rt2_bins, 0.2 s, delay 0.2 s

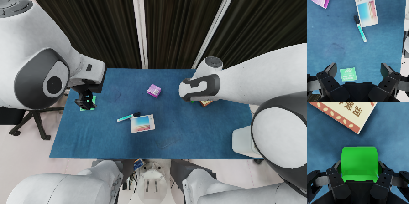R 496 -201 28, 0 0 -100, -94 35 0, 65. L 329 255 304, 0 2 -100, -100 -2 0, 85. Camera 149 10 750, 36 3 -93, 9 -100 0

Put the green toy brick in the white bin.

0 127 127 141 128 128 129 196 128 128 128 128 128 128 0
